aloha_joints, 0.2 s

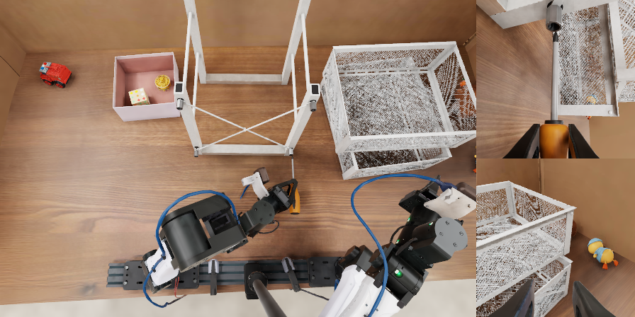R joints -44 14 24 -20 -4 -1, 175 -405 256, 75 -64 -18, -65 -76 0, 28. L joints -64 117 27 74 -17 -81, 232 -113 68, 67 -70 -25, 1 -33 94, 20. Camera 19 47 893, 33 -1 -94, -2 -100 0
[-1.120, 2.034, 0.476, 1.287, -0.290, -1.413, 0.21, -0.763, 0.251, 0.421, -0.345, -0.067, -0.018, 0.29]

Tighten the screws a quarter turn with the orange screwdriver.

[-1.119, 2.033, 0.481, 1.278, -0.298, -1.411, 0.00, -0.763, 0.251, 0.421, -0.345, -0.067, -0.018, 0.29]
